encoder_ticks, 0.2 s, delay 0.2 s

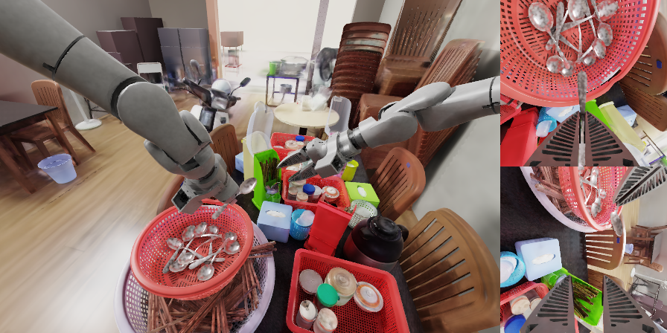R joints 74 -50 -149 -94 -6 29 5, 604 -95 328, 35 62 -70, 23 67 71, 53. L joints -90 32 150 -135 54 -16 -32, 494 85 304, 50 -16 -85, 68 68 27, 7. Base. Camera 53 25 746, 81 1 -58, 1 -100 1
2888,1474,358,974,1980,2382,2102,53,1021,2414,3751,508,2662,1864,1681,7,0,0,2048

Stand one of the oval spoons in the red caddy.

2889,1451,350,976,2063,2409,2130,55,1027,2407,3761,502,2761,1879,1694,0,0,0,2048
